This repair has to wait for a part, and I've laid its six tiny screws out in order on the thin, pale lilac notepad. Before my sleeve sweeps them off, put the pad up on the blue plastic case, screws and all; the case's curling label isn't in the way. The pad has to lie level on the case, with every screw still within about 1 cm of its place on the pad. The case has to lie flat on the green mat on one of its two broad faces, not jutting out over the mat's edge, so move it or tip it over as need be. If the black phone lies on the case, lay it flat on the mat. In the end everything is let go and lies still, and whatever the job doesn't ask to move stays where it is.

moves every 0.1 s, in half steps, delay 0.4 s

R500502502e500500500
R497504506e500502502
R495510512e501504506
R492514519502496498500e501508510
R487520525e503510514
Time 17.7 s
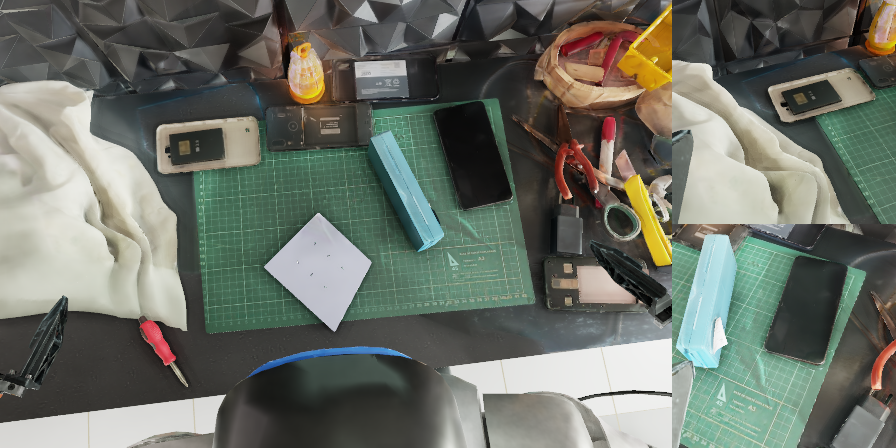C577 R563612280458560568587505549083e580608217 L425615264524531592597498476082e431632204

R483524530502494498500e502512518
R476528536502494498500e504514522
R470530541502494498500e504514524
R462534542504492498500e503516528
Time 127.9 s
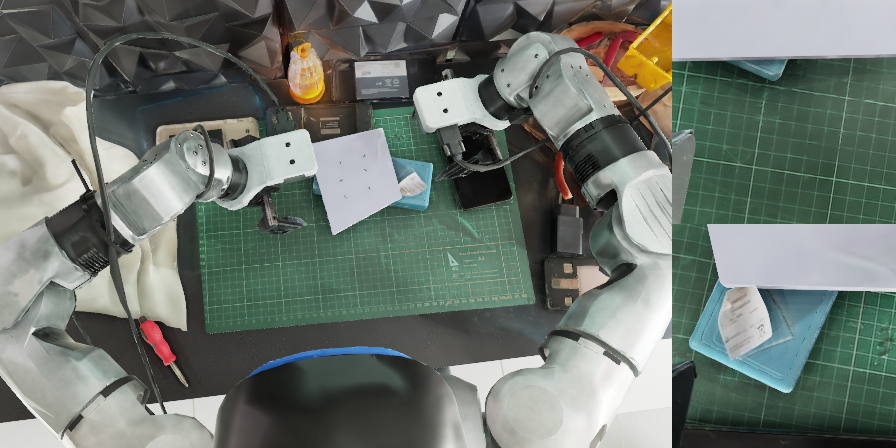C577 R524651311452586486473501596081e561603274 L483653297549586511525498403081e431604260

R504502500 L498498504
hold
hold
hold
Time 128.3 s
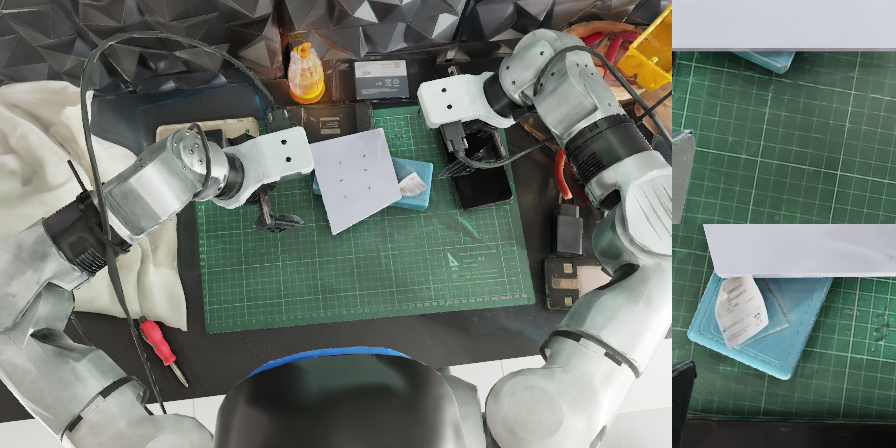C577 R526651312452587487476501597081e562603274 L482653298548587511527498404081e430604260

hold
hold
hold
hold
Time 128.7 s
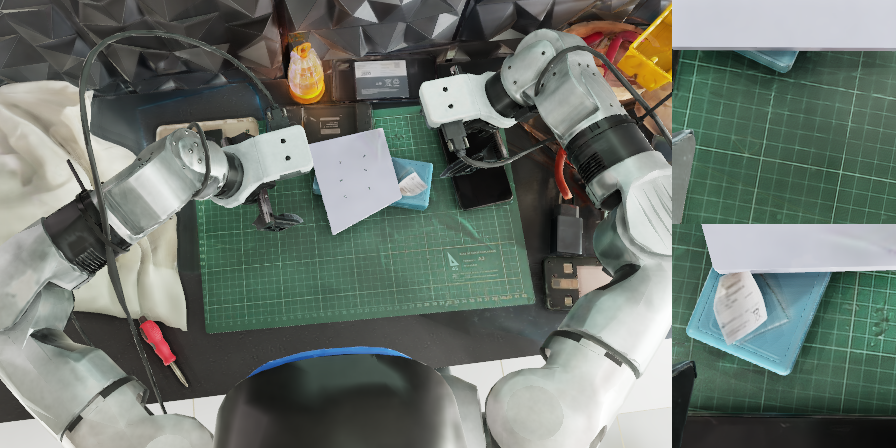C577 R526651312453587487477502597081e562603274 L482653298548587512527498404081e430604260

hold
hold
hold
hold
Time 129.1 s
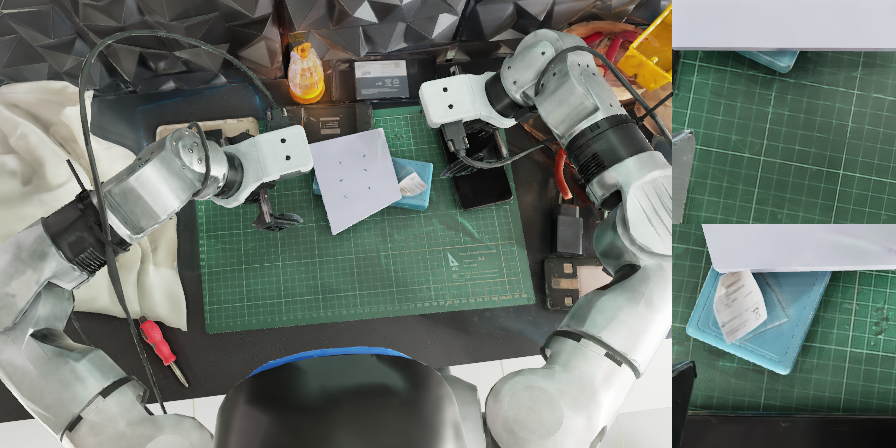C577 R526651312453587488477501597081e562603274 L482653298548587512527498404081e430604260

hold
hold
hold
hold
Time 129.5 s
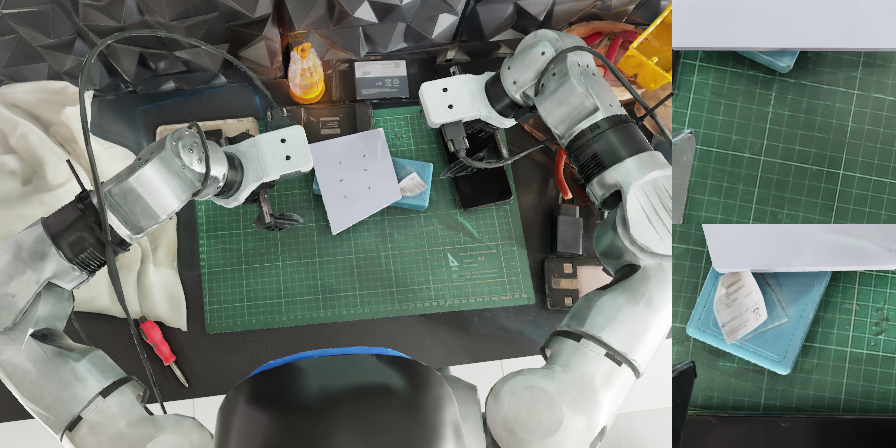C577 R526651312453587488477501597081e562603274 L482653298548587512527498404081e430604260

done
